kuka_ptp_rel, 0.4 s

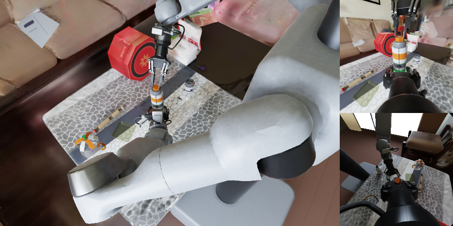R joints 35 58 -94 78 51 3 -55, 466 -18 293, -22 54 -82, 93 37 0, 26. L joints 4 -49 87 -94 -64 -17 -20, 460 -14 155, 58 -67 -46, -75 -66 0, 56. Camera 28 449 992, 36 -46 -82, -79 -62 0

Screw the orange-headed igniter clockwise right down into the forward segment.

R: PTP_REL {A1 0.23, A2 -5.22, A3 0.69, A4 8.17, A5 4.17, A6 -9.88, A7 10.38}
R: GRIP(0.0)
L: PTP_REL {A1 -0.01, A2 0.05, A3 -0.03, A4 -0.01, A5 0.01, A6 0.01, A7 0.21}
L: GRIP(14.7)
